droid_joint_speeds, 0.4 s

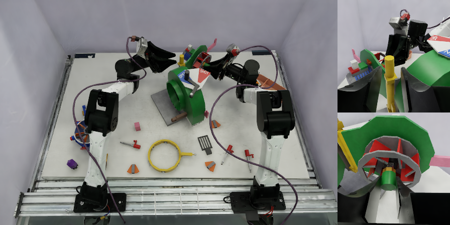R joints 1 126 76 58 -54 10, 546 -144 168, 55 83 7, 83 -55 -5, 22. L joints -14 139 103 83 63 -43, 508 15 265, 9 -94 33, -99 -10 -1, 31. Camera -165 18 971, 51 2 -86, -1 -100 -2

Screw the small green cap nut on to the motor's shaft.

[0.00, -0.01, -0.01, 0.00, 0.00, -0.01, 1.00, 0.00, 0.00, 0.00, 0.00, 0.00, 0.00, 0.62]
